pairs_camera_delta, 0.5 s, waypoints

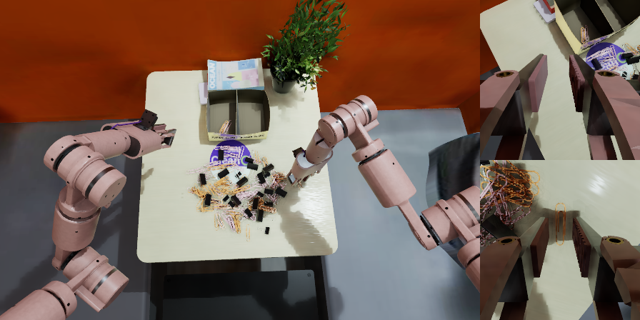R 169 55 954, -1 34 94, 90 -41 16, 22. L -175 -69 801, 24 -18 95, 89 43 -14, 20. Camera 943, 2 -34 -94

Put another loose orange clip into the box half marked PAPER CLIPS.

R: position x=-2 y=+1 z=+12 rotation rx=-0.2 ry=+0.0 rz=-0.1 grip=-1 | L: rotation rx=+0.0 ry=+0.0 rz=-0.1 grip=+1
